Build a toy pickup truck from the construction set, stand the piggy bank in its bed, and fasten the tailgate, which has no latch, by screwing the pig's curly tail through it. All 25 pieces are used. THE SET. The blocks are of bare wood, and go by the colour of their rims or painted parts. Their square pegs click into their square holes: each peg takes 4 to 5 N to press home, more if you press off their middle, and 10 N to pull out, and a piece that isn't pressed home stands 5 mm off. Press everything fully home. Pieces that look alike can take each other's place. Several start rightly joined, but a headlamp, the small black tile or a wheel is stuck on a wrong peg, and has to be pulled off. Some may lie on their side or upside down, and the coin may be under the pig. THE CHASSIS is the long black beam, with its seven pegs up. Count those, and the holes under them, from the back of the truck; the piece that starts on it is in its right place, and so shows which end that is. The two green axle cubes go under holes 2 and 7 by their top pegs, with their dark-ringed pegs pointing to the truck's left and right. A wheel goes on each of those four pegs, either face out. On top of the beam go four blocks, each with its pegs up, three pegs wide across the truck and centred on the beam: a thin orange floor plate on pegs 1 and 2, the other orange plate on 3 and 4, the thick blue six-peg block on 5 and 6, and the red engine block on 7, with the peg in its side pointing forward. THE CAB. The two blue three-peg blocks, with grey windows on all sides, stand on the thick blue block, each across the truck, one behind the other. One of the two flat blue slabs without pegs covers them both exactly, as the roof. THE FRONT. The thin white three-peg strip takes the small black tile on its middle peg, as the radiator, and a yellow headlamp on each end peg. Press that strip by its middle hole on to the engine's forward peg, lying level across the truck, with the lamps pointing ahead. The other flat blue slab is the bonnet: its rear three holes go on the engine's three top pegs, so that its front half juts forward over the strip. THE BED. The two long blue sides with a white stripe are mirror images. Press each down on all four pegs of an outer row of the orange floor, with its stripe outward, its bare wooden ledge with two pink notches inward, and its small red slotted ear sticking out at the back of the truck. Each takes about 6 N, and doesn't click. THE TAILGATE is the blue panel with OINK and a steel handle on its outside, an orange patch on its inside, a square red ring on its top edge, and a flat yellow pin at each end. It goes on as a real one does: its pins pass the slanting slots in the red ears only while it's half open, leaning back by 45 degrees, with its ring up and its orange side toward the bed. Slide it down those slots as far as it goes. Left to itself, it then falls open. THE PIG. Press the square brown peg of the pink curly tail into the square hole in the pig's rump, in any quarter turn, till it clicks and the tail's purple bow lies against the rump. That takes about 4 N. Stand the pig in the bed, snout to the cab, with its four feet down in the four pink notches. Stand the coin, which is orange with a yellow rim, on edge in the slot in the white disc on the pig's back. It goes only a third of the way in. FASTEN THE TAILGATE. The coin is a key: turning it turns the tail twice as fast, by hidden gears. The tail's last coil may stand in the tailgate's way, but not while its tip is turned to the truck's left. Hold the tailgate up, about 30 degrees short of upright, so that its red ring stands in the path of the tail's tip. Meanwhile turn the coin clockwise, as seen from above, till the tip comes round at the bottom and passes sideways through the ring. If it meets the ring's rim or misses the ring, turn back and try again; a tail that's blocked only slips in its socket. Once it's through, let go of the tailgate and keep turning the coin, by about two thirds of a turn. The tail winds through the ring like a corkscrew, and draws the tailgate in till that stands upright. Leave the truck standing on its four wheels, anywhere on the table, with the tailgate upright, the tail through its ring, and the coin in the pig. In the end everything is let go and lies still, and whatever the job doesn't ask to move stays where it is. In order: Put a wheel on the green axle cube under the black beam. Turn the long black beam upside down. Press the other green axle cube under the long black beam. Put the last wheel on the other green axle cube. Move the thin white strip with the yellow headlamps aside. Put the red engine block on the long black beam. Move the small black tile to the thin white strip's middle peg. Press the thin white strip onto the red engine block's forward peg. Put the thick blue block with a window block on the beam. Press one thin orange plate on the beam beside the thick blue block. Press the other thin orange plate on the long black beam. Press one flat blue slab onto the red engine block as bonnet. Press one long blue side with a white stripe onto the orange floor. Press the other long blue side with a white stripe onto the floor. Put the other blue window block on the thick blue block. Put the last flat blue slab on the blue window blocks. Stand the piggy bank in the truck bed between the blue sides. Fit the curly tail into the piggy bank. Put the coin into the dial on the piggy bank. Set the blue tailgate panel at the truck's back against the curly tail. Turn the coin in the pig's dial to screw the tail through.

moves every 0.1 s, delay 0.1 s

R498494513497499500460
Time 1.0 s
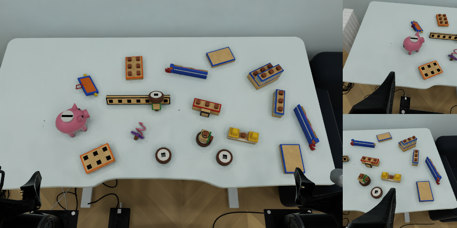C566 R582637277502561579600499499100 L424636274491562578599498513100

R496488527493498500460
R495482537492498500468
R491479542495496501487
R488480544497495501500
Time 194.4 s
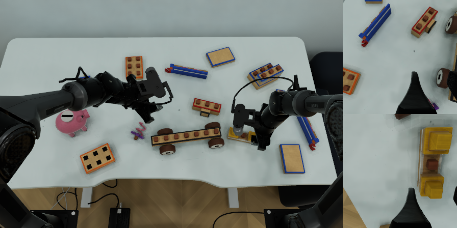C566 R573699319498600498520503598054 L494674336554578532542508410043

R500513500
R500513501
R500513501
R500513500
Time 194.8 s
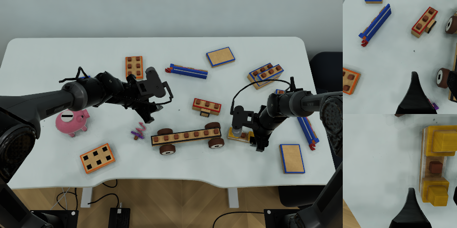C566 R573703319498600497521503598054 L494674336554578532542508410043

R500509500
R500508500
R500509500
R500510500
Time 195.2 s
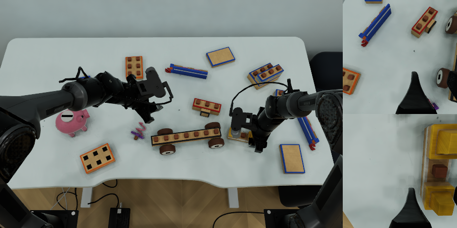C566 R573706319498600497521503598054 L494674336554578532542508410043

R500510501
R500508501
R500505501
R500503501
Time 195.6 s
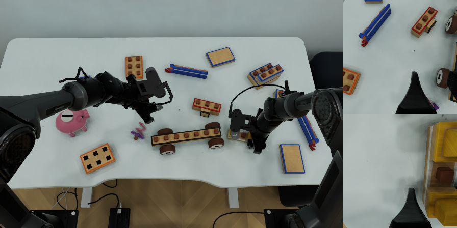C566 R573708319498600497521503598054 L494674336554578532542508410043

hold
hold
hold
hold
R500501500500499500460
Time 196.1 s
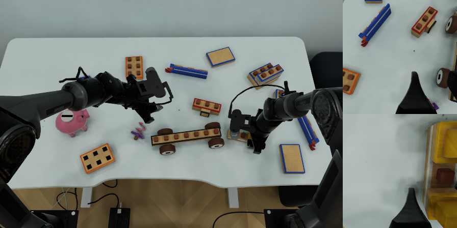C566 R573709319498600497520503598054 L494674336554578532542508410043

R500500500500499500460
R500500500500500500460
R500500500500500500470
R500500500500500500470
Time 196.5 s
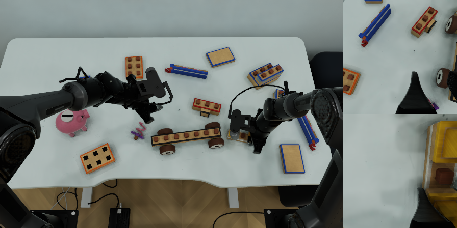C566 R573709319498600497520503598031 L494674336554578532542508410043

R500500500500500500470
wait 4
R500487501 L485496500498494500500
R499475502 L471493500495489500500
R499473502 L471491501495488500500
R496468504 L470489501496488500500
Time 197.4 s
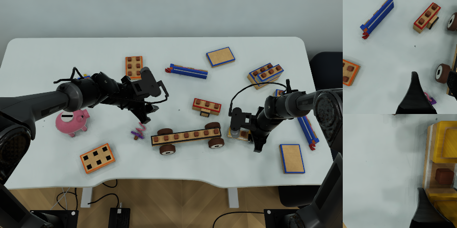C566 R573705320498600499520502598031 L489673336551580532548504412043

R494464507 L469489500496487500500
R493462509500500500490 L470489498495488500500
R488464513 L468490498495487501500
R483466516 L467490497496486501500
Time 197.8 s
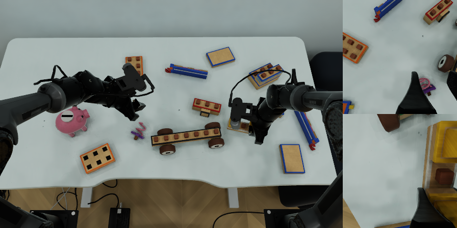C566 R570695324497600499519501598031 L479671335547582534560499420043

R481470516500499499490 L469491496496487501500
R477473518 L468491495496487501500
R474476518 L468491495496486502500
R474479518500500500490 L469492494497487502500
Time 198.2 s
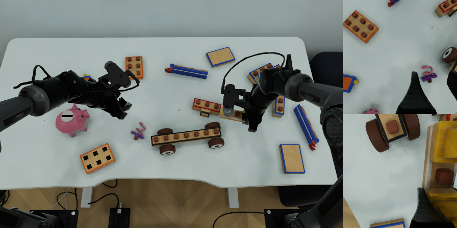C566 R561685332497600501518500598031 L468668333540585536572495431043

R471484516 L469493493497486502500
R469487515 L469493493497486502500
R469489513 L471493493497486502500
R467490512 L471493492497486502500
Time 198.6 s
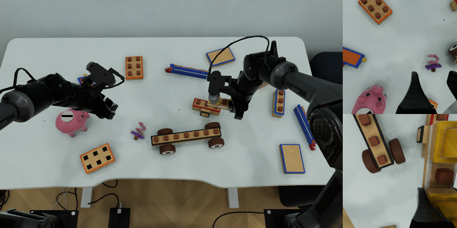C566 R550681338496600501517499599031 L459667331532587537582494443043

R466492511499500499490 L470493491497486502500
R468494510 L471494492498486502500
R466497508 L471494491498486502500
R464499507 L471494490498486503500
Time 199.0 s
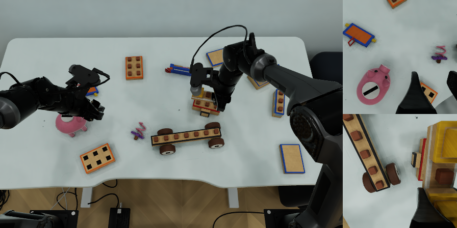C566 R538679343495600501516500599031 L450666327525589537590493457043

R465500506 L472495491499486503500
R465503504 L472495490499486503500
R464506503 L472495489499485503500
R467507502500501499490 L474495489499486502500
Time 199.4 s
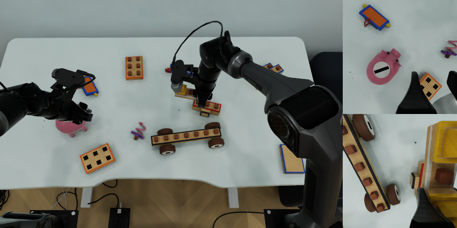C566 R525681345496600501516500599031 L441665323516591538596495472043

R467511499 L473495489499486503500
R467514498 L472495488499486503500
R469515498 L475495489500486503500
R473521497499500498490 L475496487500486503500
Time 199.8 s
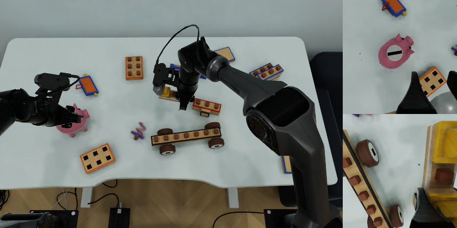C566 R514686345495600501516500599031 L434664320509592537599496485043

R477525497 L475496487500486504500
R481525497 L476496488500487504500
R489517498 L483496493500491503500
R495514500 L491496498501495502500
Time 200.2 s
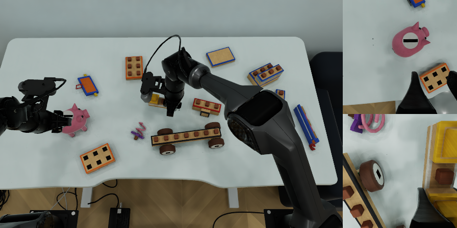C566 R506696342497600498515502599031 L426663315500593536600500501044

R497512502501501499490 L496497500
R498513504 L498497501
R498512503 L498497502
R498509503 L498497502
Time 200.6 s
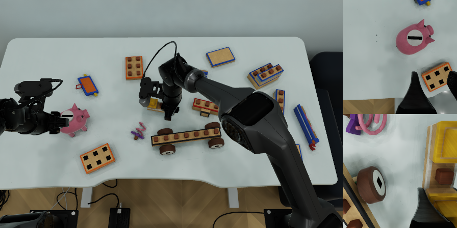C566 R505701342498600497515503599031 L426663315499594535600500503044

R498506503 L498496503
R499505503 L498496503
R499505503 L498497503
R499506503 L498497503
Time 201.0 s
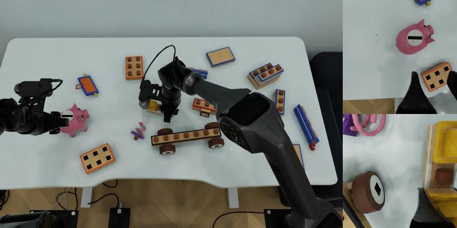C566 R505704342498600498515502599031 L426663315499594535600500503044

R499505502 L498496503
R500501503 L498496503
R500498503 L498497503
R500497503 L498497502
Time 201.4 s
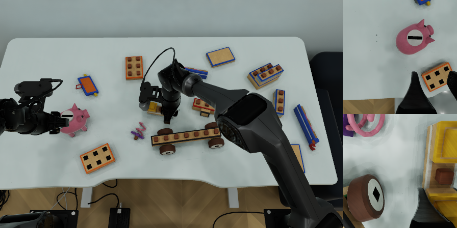C566 R505706342498600498515503599031 L426663315499594535600500503044

R500497503 L498496503
R500497503 L498496503
R500497503 L498497503
R500497503 L498496503
R500496503 L498496503
R500496503 L498496503
R500496503 L498497503
R500497503 L498497503
R500497503 L499497502
R500497503 L499497503
R500497502 L499497503
R500497502 L499497502
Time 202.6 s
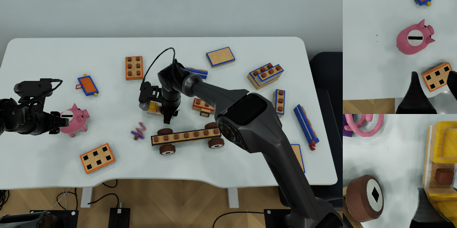C566 R505706342498600498515502599031 L426663315499593536600500503044

R500497502 L499497502
R499497502 L499497502
R499497502 L499497503
R499497502 L499498502
R499497501 L499498502
R500497501 L499498502
R500497501 L499498502
R500498501 L499498502
R500497501 L499498502
R500497501 L499499502
R500498501 L500499502
R500498501 L500499502
R499501502 L500499502
R499504502 L500499502
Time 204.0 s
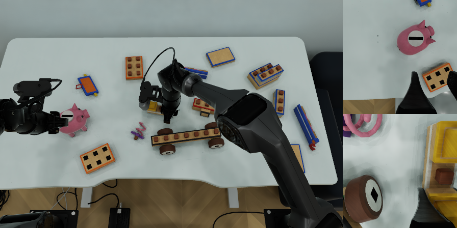C566 R505706342498600499516502599031 L425663315498593536600501503044

R499506502 L500499502
R500508502500500499490
R500509502
R500508501
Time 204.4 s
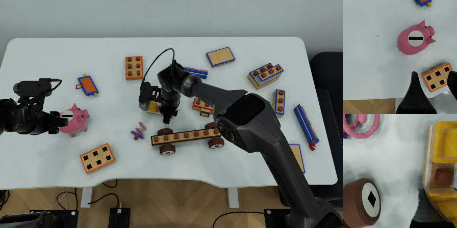C566 R504708343498600499516501599031 L425663315498593536600501503044

R500505500
R500502500
hold
hold
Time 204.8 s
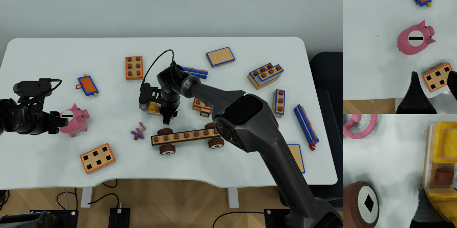C566 R505709343499600499516502599031 L425663315498593536600501503044

R500501501500500499515
R500501501500500499515
R500500500500500500513
R501501498
R502501497
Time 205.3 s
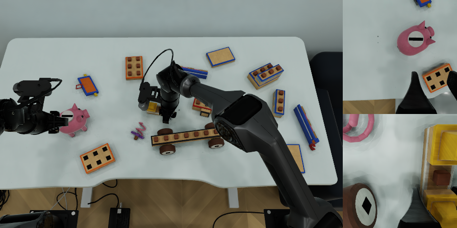C566 R504709344499600499516501599045 L425663315498593537600501503044

R502501497
R502501497
R502501498
R502501498
R501500498
R501500498
hold
R501485500
R501470502
R505458503500506500500
R509452503499511500500
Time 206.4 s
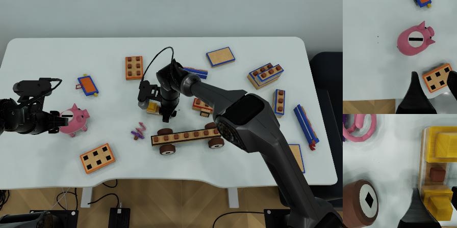C566 R504703344498600500516500599045 L425663315498593537600501503044

R513460504499518500500
R517471504498522500500
R520481505498524500500
R522487504498525499500
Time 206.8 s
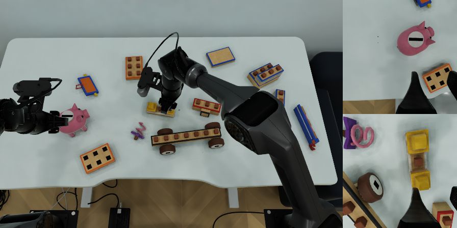C566 R506691345497600501535500594045 L425663315498593537600501503044

R522491503498525499540
R522492503498525499540
R523493503498525499540
R523494504499525499520
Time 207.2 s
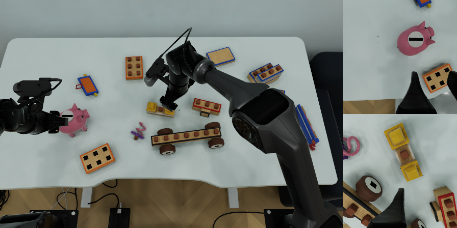C566 R511689346497600500559501581091 L425663315498593537600501503044

R523495503499525499508
R522496503499524499500
R521496504500524500500
R520497505500524500500
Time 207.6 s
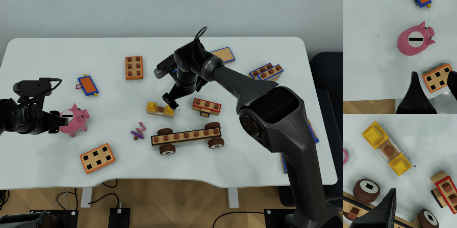C566 R516688346499600499578502563099 L425663315498593537600501503044

R520498506500525500500
R520499505500525500500
R521500505501525500500
R521500504501524500500
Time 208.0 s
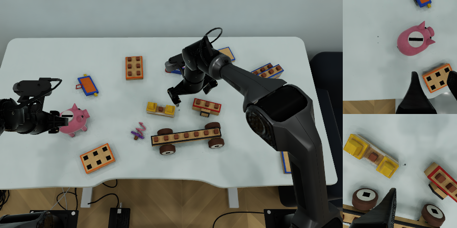C566 R520688346499600499590501543099 L425663315498593537600501503044

R521501504501524500500
R520502504501524501500
R520504504501525501500
R520505504501525501500
